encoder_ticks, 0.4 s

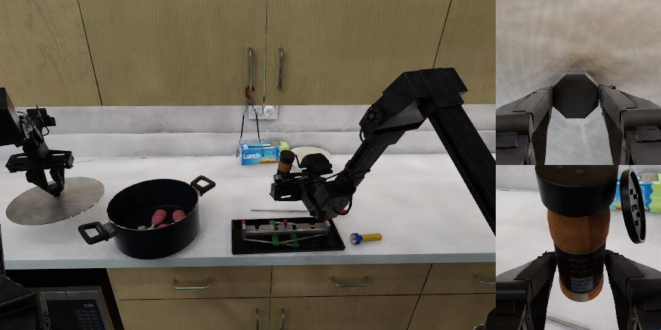R joints 23 50 14 2 -58 2, 572 -79 145, 94 32 -10, 31 -95 -5, 37. L joints 28 55 -40 -9 58 24, 564 561 129, 31 3 -95, 11 -99 1, 34. Camera -189 44 591, 88 -3 -47, -3 -100 0
2308,2615,2207,2074,1383,2066,37,2371,2673,1590,1947,2703,2324,34

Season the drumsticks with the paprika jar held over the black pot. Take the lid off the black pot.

2359,2612,2164,2070,1392,2069,0,2391,2746,1528,1937,2679,2349,0
